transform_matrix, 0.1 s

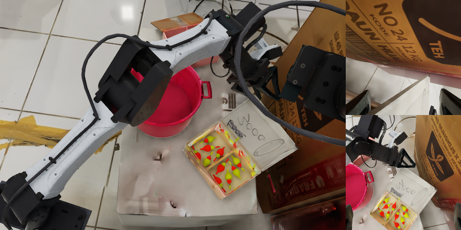R 270 -180 706, 64 4 -77, -1 -100 -6, 98. L 420 -182 409, -25 -82 -51, -29 -44 85, 66. Camera -6 -5 1049, 42 4 -91, 29 -95 10
right matrix: 0.766 -0.013 0.643 0.270 -0.051 -0.998 0.040 -0.180 0.641 -0.064 -0.765 0.706; gripper: 0.098
left matrix: 0.925 -0.287 -0.250 0.420 -0.360 -0.443 -0.821 -0.182 0.125 0.849 -0.513 0.409; gripper: 0.066

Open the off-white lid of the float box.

right matrix: 0.765 -0.013 0.643 0.270 -0.052 -0.998 0.041 -0.180 0.641 -0.065 -0.764 0.706
left matrix: 0.926 -0.252 -0.281 0.414 -0.370 -0.471 -0.801 -0.174 0.069 0.846 -0.529 0.395; gripper: 0.065
